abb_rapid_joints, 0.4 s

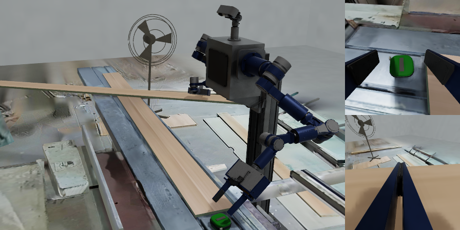R joints -150 80 150 -106 -18 73 98, -222 -826 43, -58 -73 -35, -78 62 -1, 0. L joints -43 -54 61 -123 -36 36 -12, 375 651 93, 76 9 -64, 13 -99 0, 86. Camera 950 1673 865, -32 -88 -34, -94 35 0
T_ROB_R: MoveAbsJ [-150.0,79.8,149.9,-106.0,-17.8,73.0,97.6], vmax, fine, tool0;
T_ROB_R: g_MoveTo 0.0;
T_ROB_L: MoveAbsJ [-42.6,-53.6,60.7,-123.1,-36.4,36.1,-12.0], vmax, fine, tool0;
T_ROB_L: g_MoveTo 86.0;

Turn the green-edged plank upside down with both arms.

T_ROB_R: MoveAbsJ [-148.9,81.8,147.6,-109.0,-20.3,74.8,98.0], vmax, fine, tool0;
